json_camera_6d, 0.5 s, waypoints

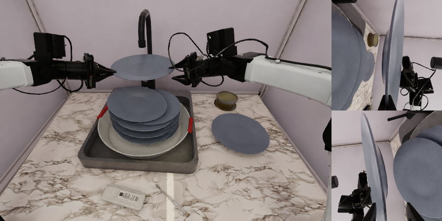R 28 -137 595, -81 -3 59, 29 85 44, 37. L -188 -136 584, 84 -8 53, 23 -83 -50, 3. Camera 563, 2 -77 -64
{"right": {"position": [0.028, -0.137, 0.595], "rotation": [0.511, -0.531, 0.676, 0.295, 0.847, 0.442], "gripper": 0.037}, "left": {"position": [-0.188, -0.136, 0.584], "rotation": [-0.483, -0.547, 0.684, 0.232, -0.833, -0.502], "gripper": 0.003}}

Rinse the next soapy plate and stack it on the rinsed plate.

{"right": {"position": [0.020, -0.140, 0.590], "rotation": [0.500, -0.544, 0.673, 0.288, 0.838, 0.463], "gripper": 0.038}, "left": {"position": [-0.188, -0.136, 0.584], "rotation": [-0.483, -0.547, 0.684, 0.232, -0.833, -0.502], "gripper": 0.000}}
